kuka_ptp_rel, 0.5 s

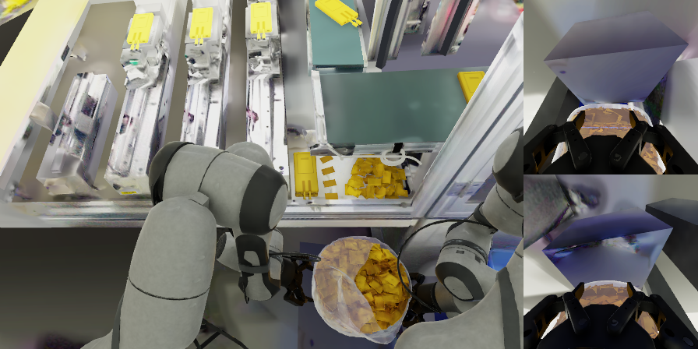R joints -31 52 3 -142 95 149 -26, 236 -280 432, 12 55 -83, -98 22 1, 88. L joints -21 53 -4 -131 -108 135 6, 285 -49 455, -13 -71 -69, 98 -19 1, 88. Camera 10 18 1558, 53 7 -85, -1 -100 -9

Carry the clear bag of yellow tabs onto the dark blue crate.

R: PTP_REL {A1 -0.35, A2 7.47, A3 -1.22, A4 6.66, A5 0.93, A6 0.49, A7 -2.23}
L: PTP_REL {A1 -0.05, A2 7.38, A3 0.62, A4 6.27, A5 -0.48, A6 0.72, A7 1.66}
